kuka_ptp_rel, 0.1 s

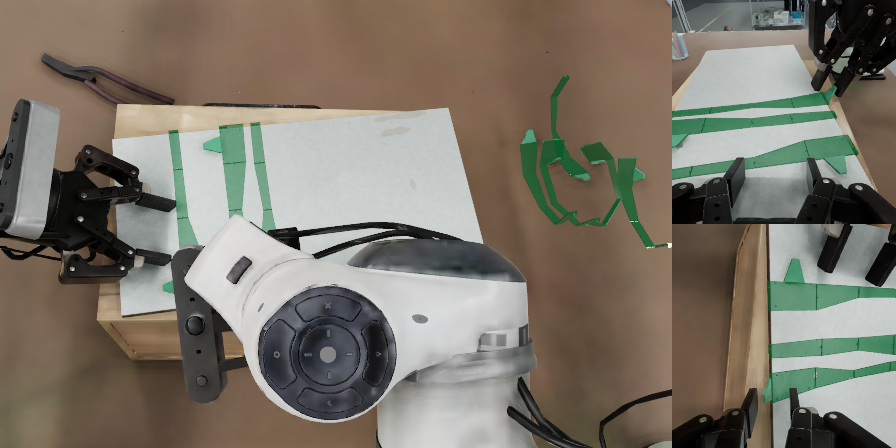R joints 29 -3 45 -131 -26 134 -6, 201 -17 239, 37 5 -93, 92 15 37, 32. L joints -54 -13 9 -157 -106 142 139, 271 112 229, -1 -86 -50, -100 1 0, 57. Camera 0 1 917, 38 -10 -92, -2 -100 10

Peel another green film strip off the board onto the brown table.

R: PTP_REL {A1 0.01, A2 0.11, A3 -0.01, A4 0.05, A5 -0.12, A6 0.01, A7 0.10}
R: GRIP(30.6)
L: GRIP(56.3)
